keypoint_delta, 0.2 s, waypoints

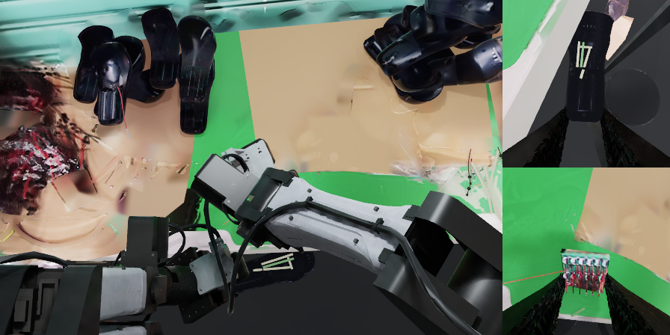R -32 822 258, 7 91 41, 90 -23 36, 54. L -125 902 139, 56 81 14, 35 -8 -93, 43. Camera 850, -9 93 36, 100 9 0

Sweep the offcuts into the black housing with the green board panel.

R505497487536486527464504495 L500500500485504540515496460
